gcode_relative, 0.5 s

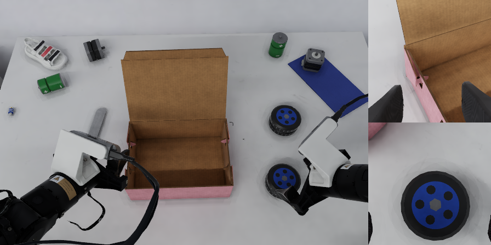R 230 -206 81, 36 35 -86, 70 -72 0, 87. L 262 152 132, 73 -40 -55, -40 -91 13, 44. Camera 5 1 706, 49 2 -87, 1 -100 -2

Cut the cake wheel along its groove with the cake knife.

T1 G91 G1 X0.0 Y0.0 Z0.0 A-0.1 B0.0 C0.1 S87.6
T2 G91 G1 X16.0 Y50.6 Z-22.9 A2.4 B-1.8 C8.3 S42.9
